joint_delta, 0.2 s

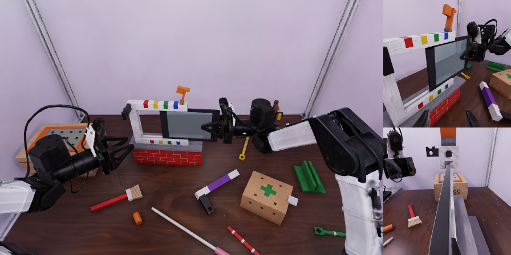R joints 24 123 73 48 -62 -1, 414 -51 194, 7 100 -1, 100 -7 1, 4. L joints -23 71 22 47 29 1, 299 183 222, 61 -79 -2, -79 -61 0, 38. Camera -158 -20 663, 77 2 -64, 2 -100 -1

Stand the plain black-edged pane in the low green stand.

R480484482513471501496 L500500500500500500501
